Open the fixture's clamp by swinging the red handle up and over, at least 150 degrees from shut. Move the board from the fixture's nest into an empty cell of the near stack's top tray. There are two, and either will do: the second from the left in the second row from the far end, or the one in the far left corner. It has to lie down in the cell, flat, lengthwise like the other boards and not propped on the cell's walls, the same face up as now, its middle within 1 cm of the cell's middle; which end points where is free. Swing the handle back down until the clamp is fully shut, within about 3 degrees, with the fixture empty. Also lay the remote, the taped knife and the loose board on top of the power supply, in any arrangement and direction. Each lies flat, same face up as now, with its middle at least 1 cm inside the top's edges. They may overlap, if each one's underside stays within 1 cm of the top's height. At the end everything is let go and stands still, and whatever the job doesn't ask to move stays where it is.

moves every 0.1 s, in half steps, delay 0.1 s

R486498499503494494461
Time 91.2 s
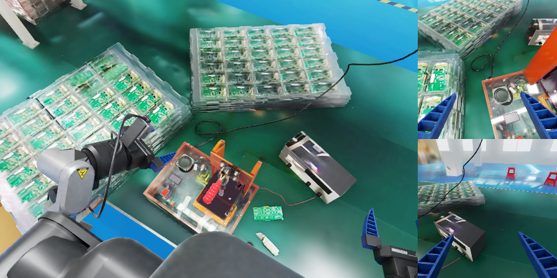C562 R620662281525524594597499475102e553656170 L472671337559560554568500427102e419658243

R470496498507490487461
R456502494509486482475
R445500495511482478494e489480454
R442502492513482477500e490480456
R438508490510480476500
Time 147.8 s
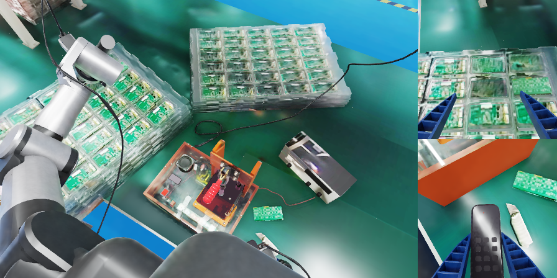C562 R545717263477583551592501539046e550653163 L398670404449570550570500571101e416624307

R544452562504514498500e539518547
R541460560503514501500e547512545
R525476534502506499500
R525476534502508499500
R535472540500514500500
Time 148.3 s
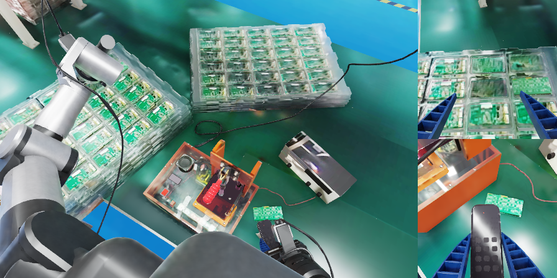C562 R554708276484582554596501528046e558657174 L398670404449570550570500571101e416624307

R542462557502516499500e550504551
R526476536502508499500e552494529
R525478534501504497500
R531474542500512500500
R542464557502516499500
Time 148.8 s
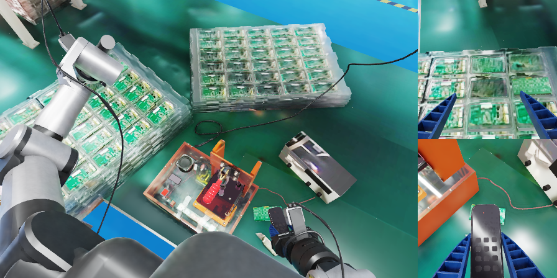C562 R562702285489582556598500518046e565657183 L398670404449570550570500571101e416624307

R526478536502510499500e543490534
R525480539502508499500e551484532
R537482544499510498500
R543474559500514500500
R526484536500510500500
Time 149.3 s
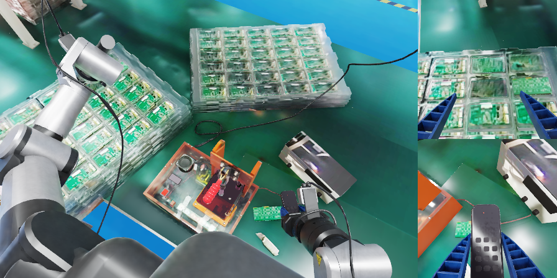C562 R571697297497582557600500506046e574655195 L398670404449570550570500571101e416624307

R525486539503510501500e535482531
R534490547501514502500e542476541
R549486558501514497500
R526490536499510498500
R524492537500510500500
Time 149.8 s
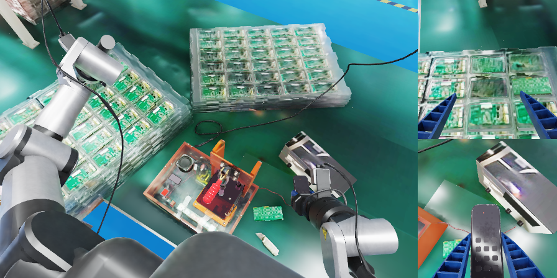C562 R580695308503582557600500495046e579651206 L398670404449570550570500571101e416624307

R535496549501514502500e521478543
R544494562503518501500e524472553
R529496537501508497500
R526496536499508498500
R534500547498514501500
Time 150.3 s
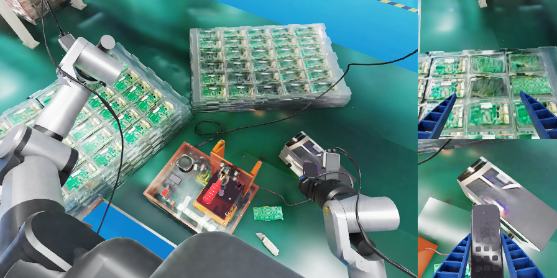C562 R589695319510582556599499483046e582646216 L398670404449570550570500571101e416624307

R540496563501516502500
R523496540503510501500e509478534
R524498537502510499500e508478532
R533504541499512498500
R531500545500512500500
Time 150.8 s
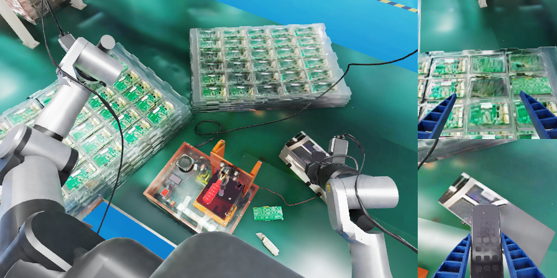C562 R598695330517582555596499472046e581642226 L398670404449570550570500571101e416624307

R520500537501510502500
R513510525501506502500
R506518515
R502522508
R501518506500502500500
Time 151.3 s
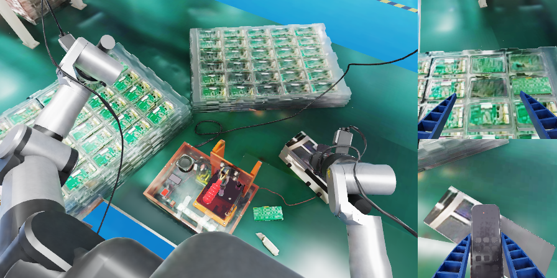C562 R601698334518582554595500468046e580639232 L398670404449570550570500571101e416624307

R498514505
R497512506
R497508506
R497510504
R495512503
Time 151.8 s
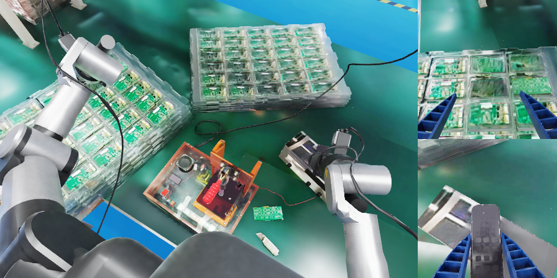C562 R602701335519582554594500467046e579639233 L398670404449570550570500571101e416624307

R496510500
R494504501
R496502500
R496502500
R496502500
R496502500
R496502500
hold
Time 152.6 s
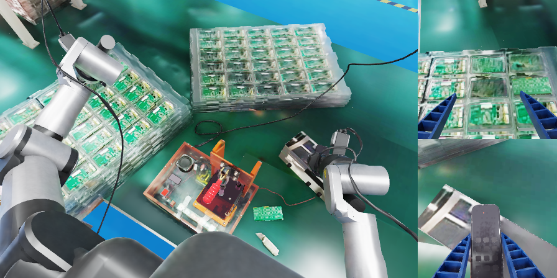C562 R601702336519582554595500467046e578639233 L398670404449570550570500571101e416624307

hold
hold
hold
R500500500500502500514
R500500500500502500514
R500500500498500501510
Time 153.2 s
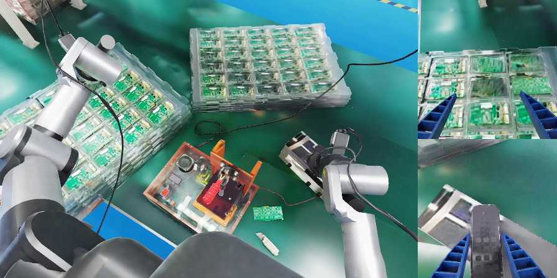C562 R601702336519582554594500467058e578639233 L398670404449570550570500571101e416624307

hold
hold
hold
hold
R498472496
R496446493500498500500
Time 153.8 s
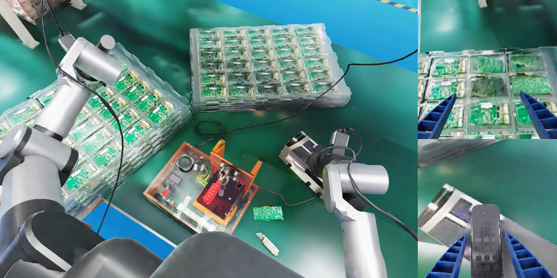C562 R600701335519583553594500467059e579640232 L398670404449570550570500571101e416624307

R486452474504486500500
R474474451502476499500
R473494440499478498500
R472496443500478500500
R466504436500474500500
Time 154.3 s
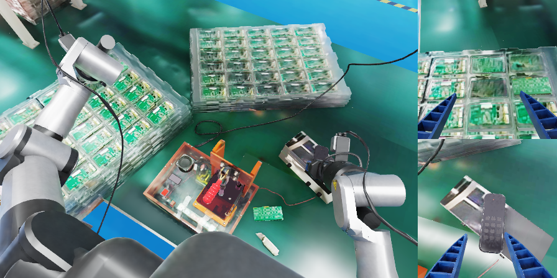C562 R593693325508582557599501485059e584642221 L398670404449570550570500571101e416624307

R472506438499476498500
R470512439500476500500e527500436
R467516438500476500500e526496434
R471522436499476498500
R465526439499476498500
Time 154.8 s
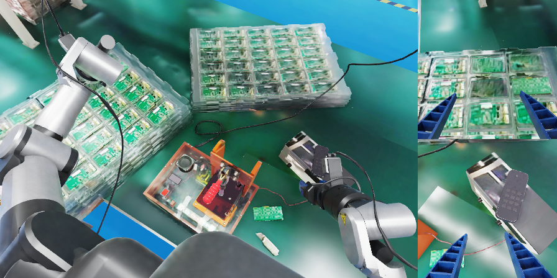C562 R585695310495582558600500508059e589643206 L398670404449570550570500571101e416624307

R467532438499476498500
R464536437498474501500
R480524458498486501500
R481524460497486499500
R472528451500478500500
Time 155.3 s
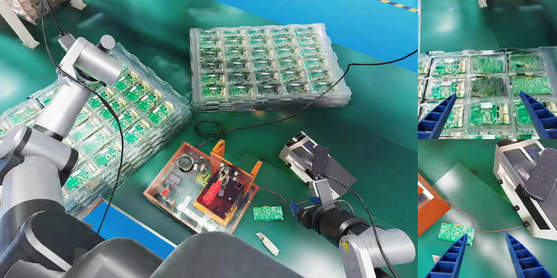C562 R576702297484582555596500529059e590643193 L398670404449570550570500571101e416624307

R467540438498476501500
R479528457497486499500
R477526458500486500500
R471530450502478499500
R466540436497478499500
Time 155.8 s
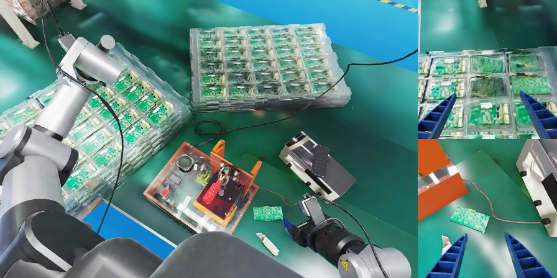C562 R569710285474582552589499546059e590642185 L398670404449570550570500571101e416624307

R477526458498486501500
R476524459498484501500
R476528454500482500500
R475530452498484501500
R480526458497486499500
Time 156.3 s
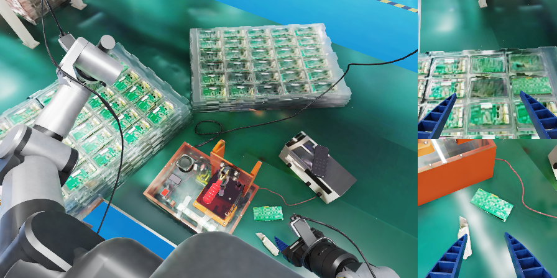C562 R563715276467581548582500558059e590641180 L398670404449570550570500571101e416624307

R488518473497492499500
R491514478498494501500
R490512481500492500500
R491514478498494501500
R492512481498496501500
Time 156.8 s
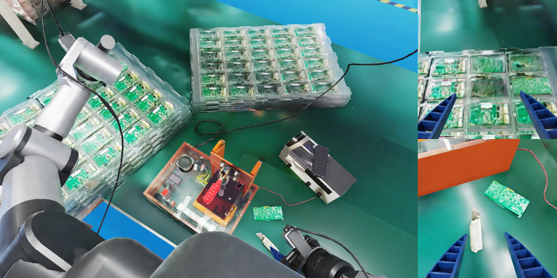C562 R560718271463582545577500564059e590640177 L398670404449570550570500571101e416624307

R496510484497496499500
R494510485500494500500
R493510483e494504492
R495510482497496499500
R495506491
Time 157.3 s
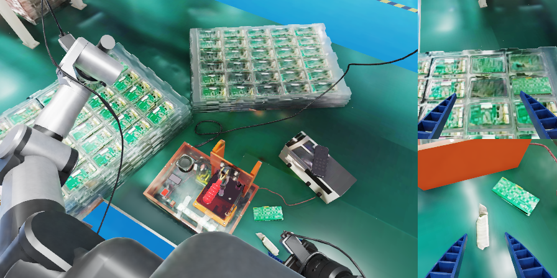C562 R559721268462582543575500567059e590640176 L398670404449570550570500571101e416624307

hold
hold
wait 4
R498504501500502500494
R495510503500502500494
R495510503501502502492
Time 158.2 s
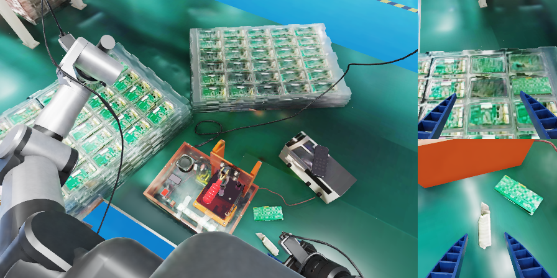C562 R558722268462582543574500567053e589641176 L398670404449570550570500571101e416624307

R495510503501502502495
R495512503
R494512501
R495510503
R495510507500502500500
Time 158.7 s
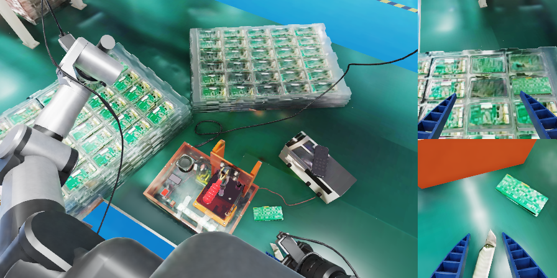C562 R557724268462582543575500566050e587642177 L398670404449570550570500571101e416624307

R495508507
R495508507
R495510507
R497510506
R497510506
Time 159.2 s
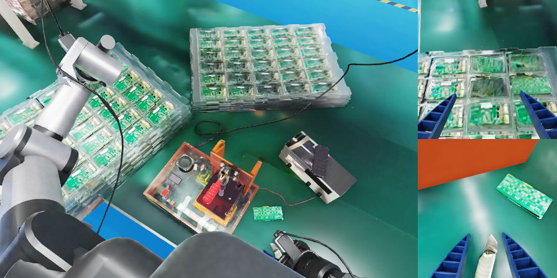C562 R556727270462582543575500566050e586644178 L398670404449570550570500571101e416624307

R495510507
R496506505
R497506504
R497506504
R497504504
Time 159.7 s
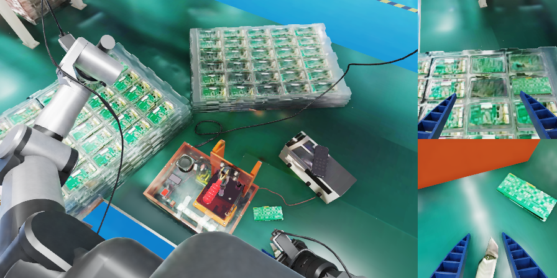C562 R555729271462582543575500566050e585645179 L398670404449570550570500571101e416624307

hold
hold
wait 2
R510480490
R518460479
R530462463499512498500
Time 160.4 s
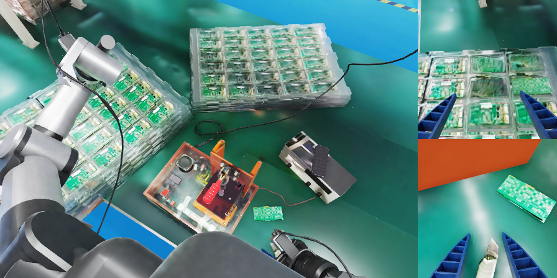C562 R557725269462582544575500566050e586644177 L398670404449570550570500571101e416624307

R529474460499520498500
R519484463498516501500
R517490468500518500500
R517494473500520500500
R512498471498516501500
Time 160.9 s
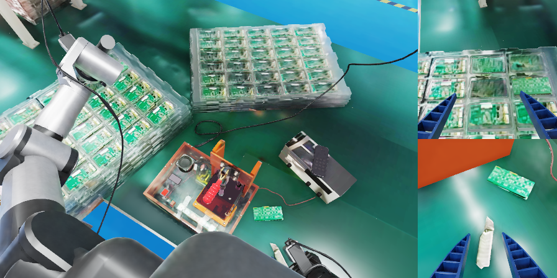C562 R562721262470582549585500552050e585639167 L398670404449570550570500571101e416624307

R512498480500512500500
R509498486500508500500
R507498487500508500500
R509498486500510500500
R508498485500510500500
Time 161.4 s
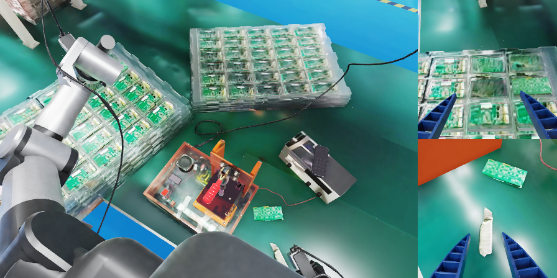C562 R564721258475582552590500544050e582637161 L398670404449570550570500571101e416624307

R508498485500510500500
R503498489500508500500
R502498495
hold
hold
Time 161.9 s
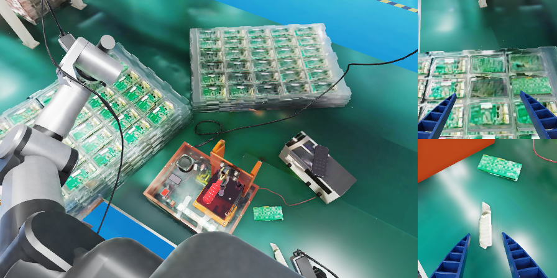C562 R565721256477582553592499540050e580637158 L398670404449570550570500571101e416624307

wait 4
R499504503
R496510505
R497512506
R497512506500502500500
R498512508
R495510507
